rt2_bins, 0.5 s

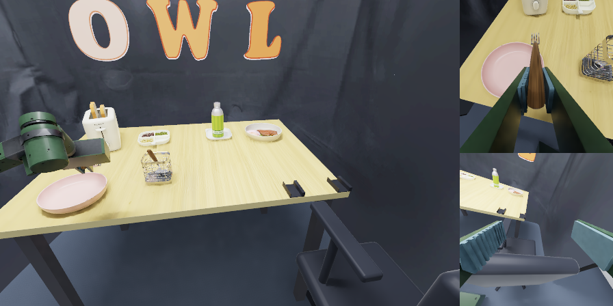R 341 -468 303, 94 1 -34, 13 -94 32, 86. L 663 442 142, 61 31 -73, 41 -91 -4, 16. Base. Camera 130 1 486, 88 3 -48, 3 -100 0

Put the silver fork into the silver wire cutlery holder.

0 128 128 128 128 128 128 0 131 25 200 99 174 76 255 128 128 127
